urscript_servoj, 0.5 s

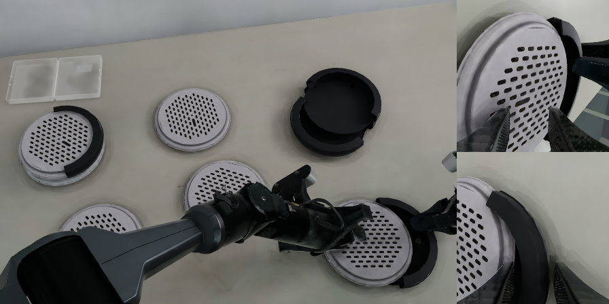R joints -49 110 -46 34 57 -89, 220 -399 27, 18 54 -82, 27 -83 -49, 33. L joints -55 138 -95 -80 28 9, 205 -257 47, -6 -77 -64, -4 -64 77, 32. Camera 7 -28 709, 50 -8 -86, -16 -99 0
servoj([-0.8639, 1.9226, -0.8099, 0.5864, 0.9865, -1.5448]) # right
rq_move(170) # right
servoj([-0.9551, 2.4001, -1.6512, -1.3895, 0.4828, 0.1654]) # left
rq_move(173) # left

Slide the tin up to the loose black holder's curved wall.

servoj([-0.8636, 1.8960, -0.8296, 0.5671, 1.0232, -1.5021]) # right
rq_move(255) # right
servoj([-0.9199, 2.2680, -1.5407, -1.3182, 0.5064, 0.1179]) # left
rq_move(172) # left
